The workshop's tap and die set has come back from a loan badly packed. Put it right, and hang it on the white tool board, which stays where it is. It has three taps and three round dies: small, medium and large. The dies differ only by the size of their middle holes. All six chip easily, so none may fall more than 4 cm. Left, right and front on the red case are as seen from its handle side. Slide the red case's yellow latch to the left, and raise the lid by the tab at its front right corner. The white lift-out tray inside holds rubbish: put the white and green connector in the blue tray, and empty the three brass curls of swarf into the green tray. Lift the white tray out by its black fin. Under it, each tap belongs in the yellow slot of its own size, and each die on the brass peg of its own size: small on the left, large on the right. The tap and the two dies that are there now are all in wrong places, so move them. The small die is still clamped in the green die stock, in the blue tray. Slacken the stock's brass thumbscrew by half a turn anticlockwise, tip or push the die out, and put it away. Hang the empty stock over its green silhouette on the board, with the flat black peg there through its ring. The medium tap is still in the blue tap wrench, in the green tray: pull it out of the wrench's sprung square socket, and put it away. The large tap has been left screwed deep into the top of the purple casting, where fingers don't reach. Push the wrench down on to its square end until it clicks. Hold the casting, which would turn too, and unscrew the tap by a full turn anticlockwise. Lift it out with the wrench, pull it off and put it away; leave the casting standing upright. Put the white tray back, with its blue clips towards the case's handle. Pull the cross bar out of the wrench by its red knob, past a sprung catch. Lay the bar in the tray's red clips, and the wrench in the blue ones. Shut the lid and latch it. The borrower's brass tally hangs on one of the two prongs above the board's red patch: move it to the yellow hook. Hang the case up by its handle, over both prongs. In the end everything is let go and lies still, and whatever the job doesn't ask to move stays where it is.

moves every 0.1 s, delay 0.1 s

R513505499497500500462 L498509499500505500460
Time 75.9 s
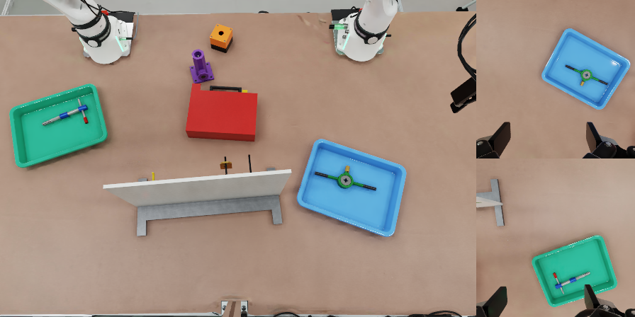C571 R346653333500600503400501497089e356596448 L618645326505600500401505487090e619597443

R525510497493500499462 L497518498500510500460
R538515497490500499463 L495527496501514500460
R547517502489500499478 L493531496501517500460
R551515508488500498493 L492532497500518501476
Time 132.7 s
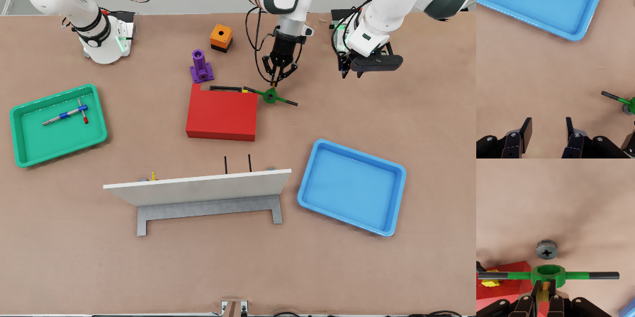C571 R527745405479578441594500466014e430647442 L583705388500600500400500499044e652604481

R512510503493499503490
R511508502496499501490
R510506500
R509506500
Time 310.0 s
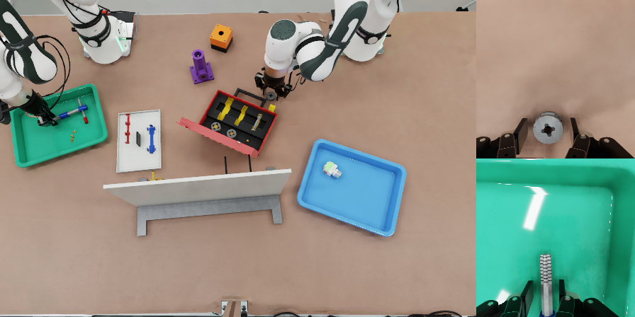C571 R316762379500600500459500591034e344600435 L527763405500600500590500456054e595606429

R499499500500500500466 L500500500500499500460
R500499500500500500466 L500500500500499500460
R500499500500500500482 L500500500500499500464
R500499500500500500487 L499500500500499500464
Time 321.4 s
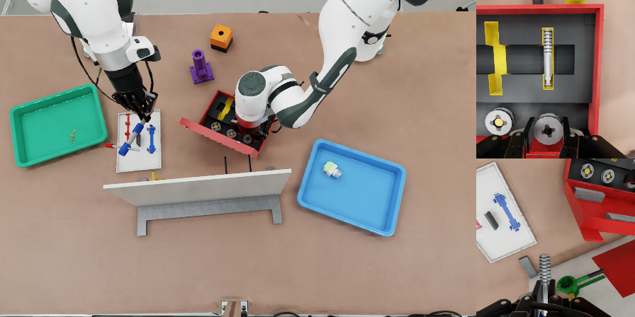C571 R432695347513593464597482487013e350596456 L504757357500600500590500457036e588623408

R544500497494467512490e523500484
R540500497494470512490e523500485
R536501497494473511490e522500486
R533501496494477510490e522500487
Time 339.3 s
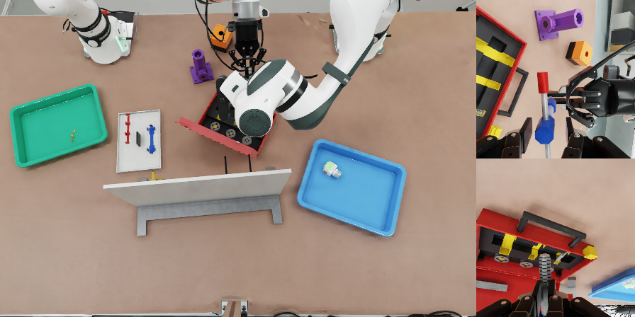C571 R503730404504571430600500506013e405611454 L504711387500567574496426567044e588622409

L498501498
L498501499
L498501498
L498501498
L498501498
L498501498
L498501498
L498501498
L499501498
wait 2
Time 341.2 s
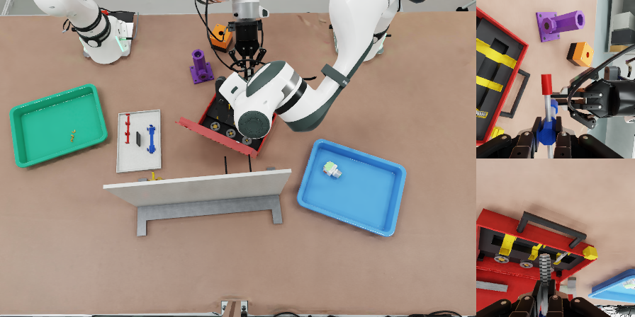C571 R503730404504571430600500506013e405611454 L504711386500567574496426567021e587623409

L501498501501500500479
L501498501
L501498501
L501499501
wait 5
L502498501498498501490
L504496501495497503490
R499503502 L505492497495497503490
R499506505 L505488493495497503490
R499508509 L505484490495497502490
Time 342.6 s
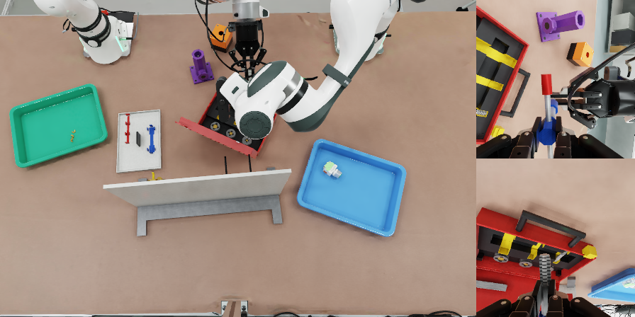C571 R504730404504571429600500506013e405612454 L504710385499567574496426567021e588623409

R499512513 L505481488496497502490
R499510511 L504484491496498502490
R499507510 L502486491497499501490
R500504509 L501488492497499501490
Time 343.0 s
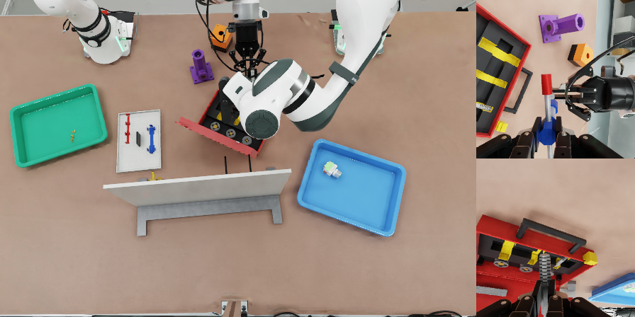C571 R503733406504571430600501506013e406612454 L505707382497569573496427569021e589622409

R500503509 L500488492
R500501508 L500491493
R500501508 L500492493
R500502508 L500493492
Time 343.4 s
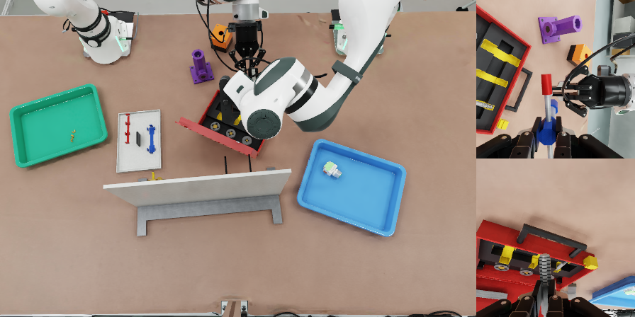C571 R503735407504572430600500506013e407613454 L506704380497569572496428569021e590622409

R500502508 L500493492
R500503508 L500493490
R500502507 L499495492
R500500506 L499498493
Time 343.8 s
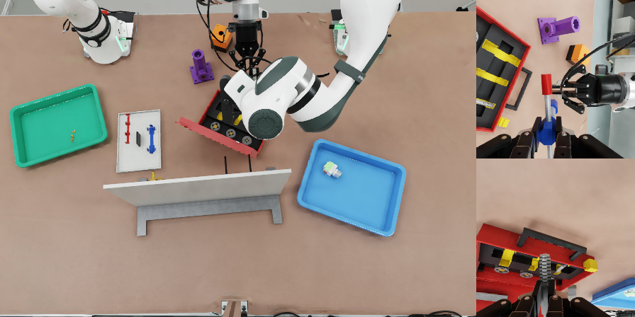C571 R503736408504572430600500506013e407613454 L506701379497569572497428569021e590622409

R500499505 L498500495
R500498504 L498501496
R500497504 L498502496
R500497504 L498502496
R500498504 L498502496
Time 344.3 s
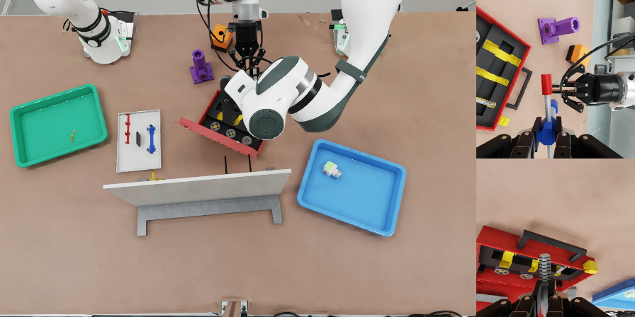C571 R503736409504572430600500506013e408613455 L506701379497569572496428569021e590622409

R500498502 L498502497
R499498500 L497502498
R499498498 L497502498
R499499497 L497502499
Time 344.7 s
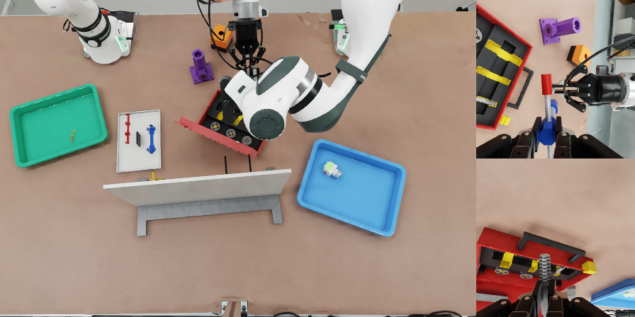C571 R503736410504571430600500506013e408613455 L506701378496570572496428570021e590622409

R499499498 L499502499
L500502499
hold
hold
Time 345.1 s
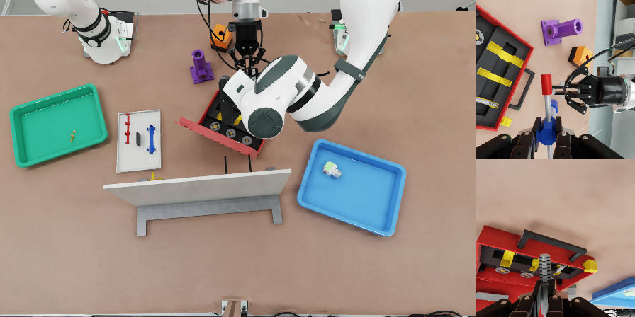C571 R503736409504571429600500506013e408613455 L505701378496570571495429570021e589622409

hold
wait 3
L503500505498503503490
L505500509496507506490
L510501516493512510490
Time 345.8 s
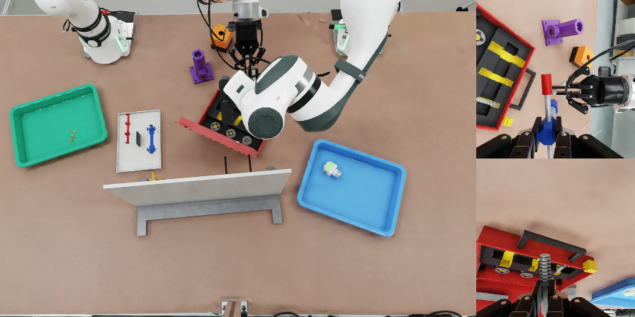C571 R503736410504571429600500506013e408613455 L505702377496571570498430571021e590621410

L515499523491516513490
L520497528489518514490
L524494531487519515490
L527494531487520515490
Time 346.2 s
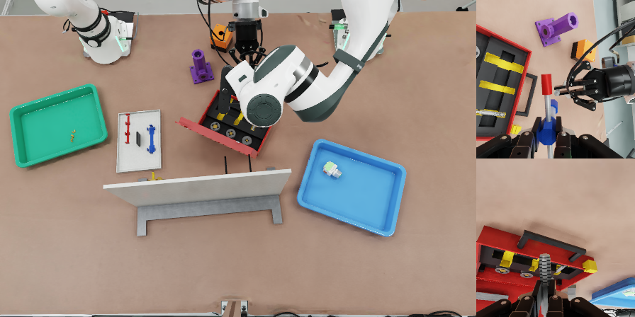C571 R503736410504571429600500506013e408613455 L506703382497576564519437575021e592616415

L529495531487520514490
L530497531487520513490
L529499530487520513490
R490494495501503496490 L529501530487521512490
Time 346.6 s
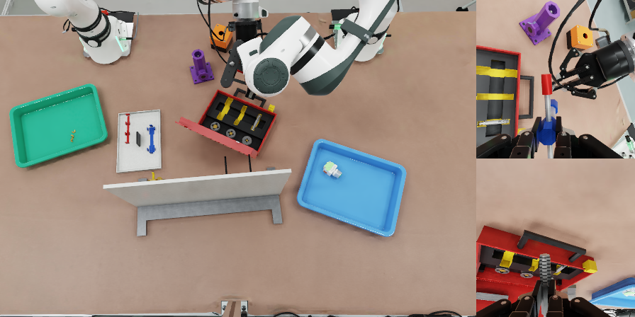C571 R503736410504571429600500506013e407613455 L510702389497583556543451576021e597607426

R480489491501507493490 L529501529487521512490
R469482485501511489490 L528500527487521511490
R462477481501514486490 L527500526488520510490
R466478483501512487490 L524499521490516507490
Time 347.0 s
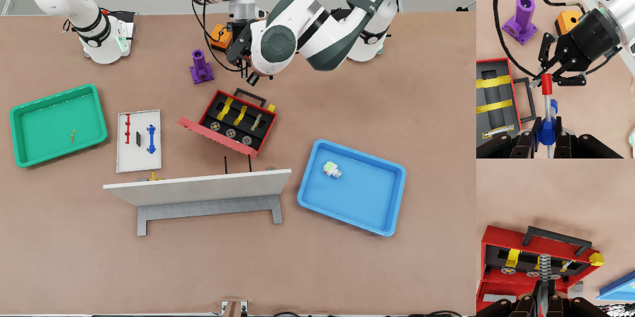C571 R497733406503571430600492496013e403610455 L514703396498589546564465569021e601601437

R466476481502513486490 L523500521490516507490
R467475478502514485490 L522500521490517508490
R474479481502512488490 L520500518491514506490
R475477478502513487490 L521500520490515506490
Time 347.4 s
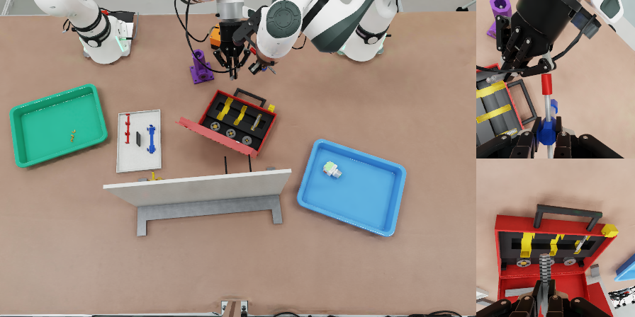C571 R488726400504572430596478482013e394605455 L517703400499592539577475559021e604598447

R476474475502515485490 L521499522490517507490
R482479480502512488490 L518499519491514506490
R482477476502513487490 L520499521491515506490
R483475474503516485490 L520499523490518506490
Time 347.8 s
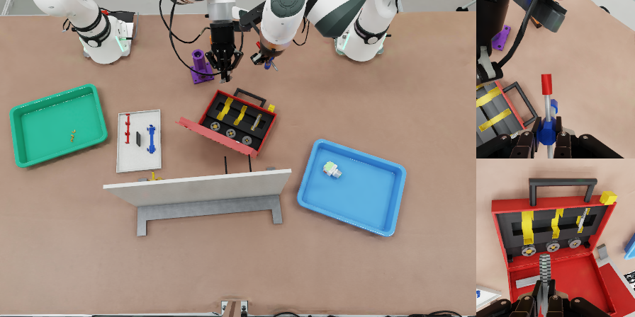C571 R483720393504572431589466470013e386601454 L520703405500595532586484548021e607596455

R487480480502513488490 L517499519492514505490
R488478476503514487490 L518499521491515505490
R488476474504516486490 L520499522490518506490
R489473470505519483490 L521499525489521506490
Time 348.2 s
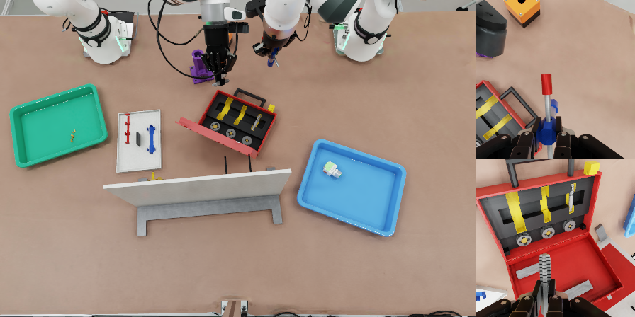C571 R479714386504572431579455458013e381599453 L523703409501597525594491533021e611596464

R490471467506521482490 L523499527488522506490
R493470466506522482490 L524499527487523505490
R497470466505522482490 L525499527487523505490
R503472466505523482490 L526499526487524504490
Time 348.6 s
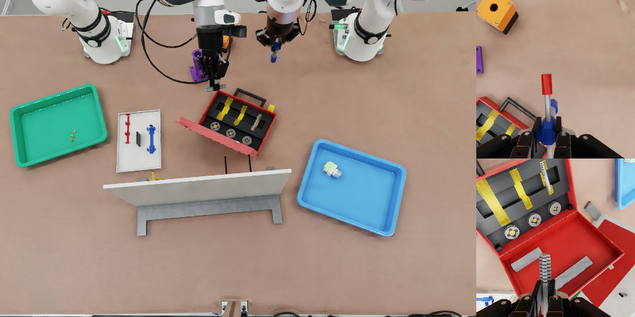C571 R475706375503575434559445441013e376598452 L526704416501599514599497510021e617596474

R506474466505523482490 L526500524487524503490e541512546
R509476466506523482490 L524500520488521503490e539512539
R511478466506523483490 L523500516489518502490
R513480467506523483490 L519500509493512502490
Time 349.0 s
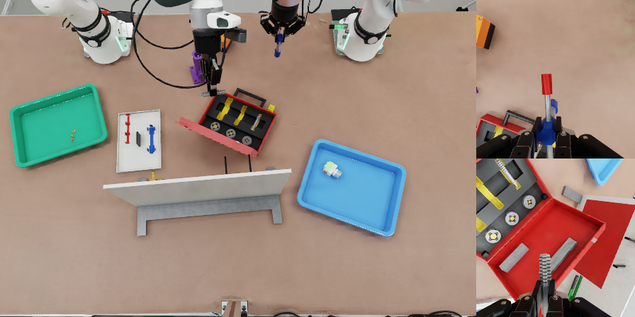C571 R475698366503577436534439428013e374598451 L530704424501600504599499488021e624598483

R516483467506523483490 L516499502495507501490
R519488468506523484490 L513499498497503501490
R521492468506524485490 L511500496
R523496469506524486490 L510500497
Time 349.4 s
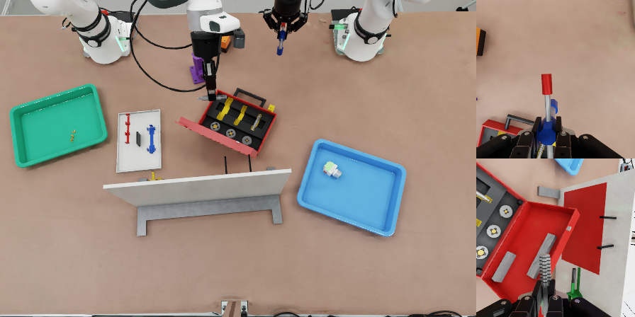C571 R477691358504580440506440420013e375598450 L531703425501600501599499483021e628599486

R524498470506525486490 L510500497
R524500472506525487490 L509499498
R524501473506525487490 L507499500
R524503476507525488490 L505498501
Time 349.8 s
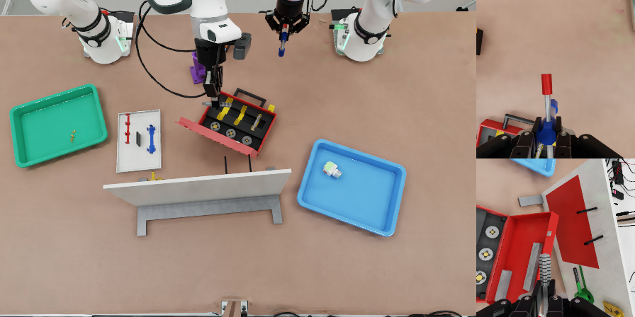C571 R480689352503582443477445419013e380600447 L533704424501600501598499482021e629600487

R524505478507525488490 L502499501
R524508481507526488490
R524511483507526488490
R524515486507526489490 L498501500
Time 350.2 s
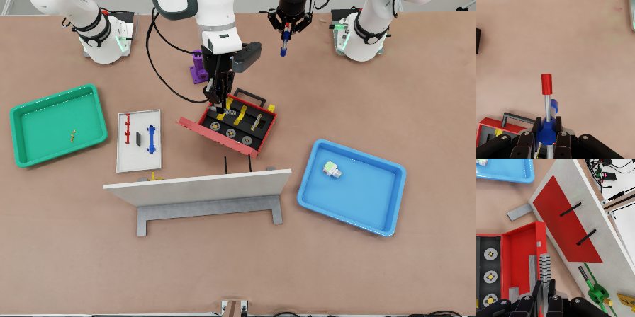C571 R484689347501585448451455425013e386602444 L534703424500600499598500482021e630600489

R524517489507526489490 L498501500
R524520492507526490490 L498501500
R523522495507526490490 L498501501
R522524498507526490490 L498501501
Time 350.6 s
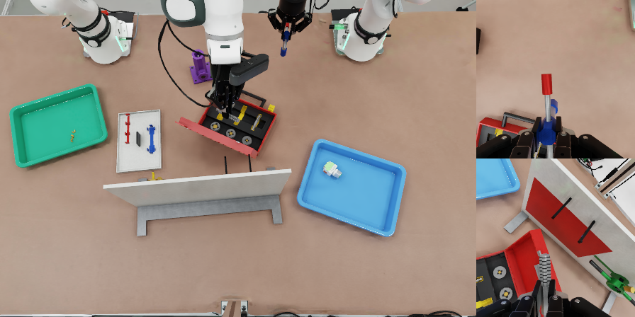C571 R488692346499588453428467439013e391605442 L534703424500600499598500482021e630600489

R522527501507526490490 L498501501
R521530505508526491490 L498501501
R520533508508526491490 L498501501
R520536512507526492490 L498501501
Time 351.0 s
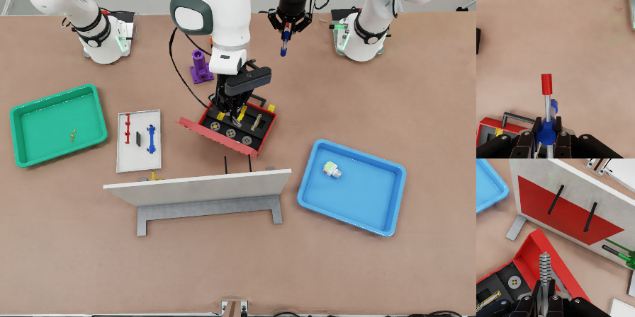C571 R491699347498591458412479458013e396608441 L534703424500600499598500482021e630600489

R519538515507527492490 L498501501
R518542520507527493490 L498501501
R517544522507527493490 L498501501
R515546524507526494490 L498501501
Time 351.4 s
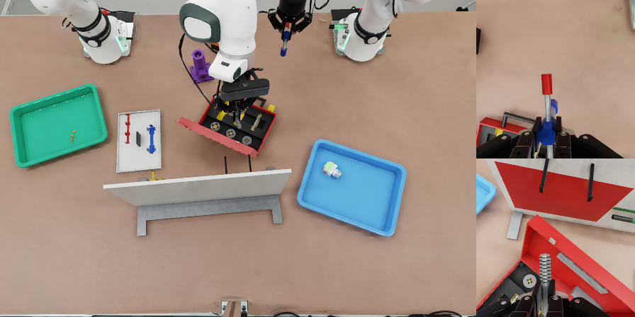C571 R494710354496594465402490486013e401611440 L534703424500600499598500482021e630600489

R513548526507525494490 L498501501
R511540521506519496490 L498500500
R509540522505518496490 L497500500
R508541524505518496490 L497499500
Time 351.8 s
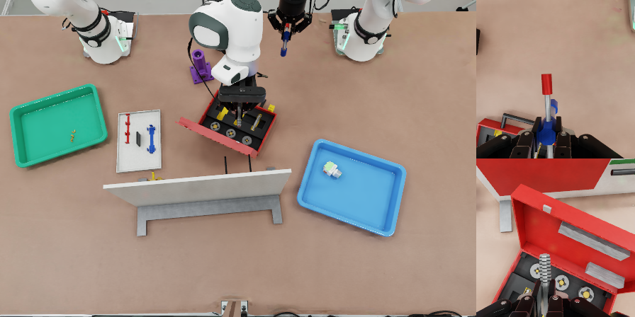C571 R495720360493595470400494504013e405614441 L534704424501600500598499482021e630600488

R507540525505517496490 L497498500
R506543528505517496490 L498498500
R505545529505518496490
R504547530505518496490
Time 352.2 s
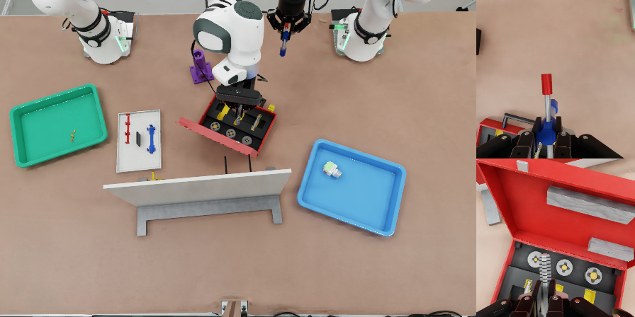C571 R495730367493596474402498521013e407615442 L534703424500600500598500482021e630600488

R505537522504513497490
R504536521504512498490
R504534519504512498490
R504534519504512498490
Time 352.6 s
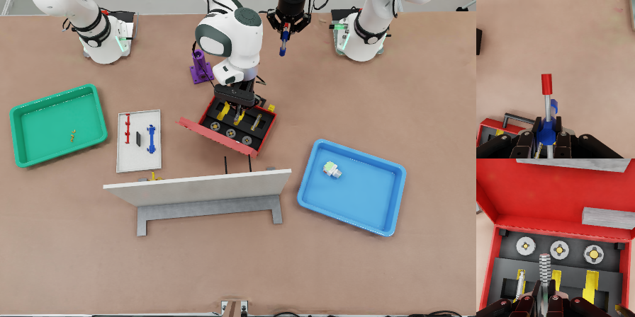C571 R495739374492597478406500534013e409617443 L534703424500600500598500482021e630600488

R505529516503509499490
R505527512502507499490
R506525510502505499490
R506524508502505499490
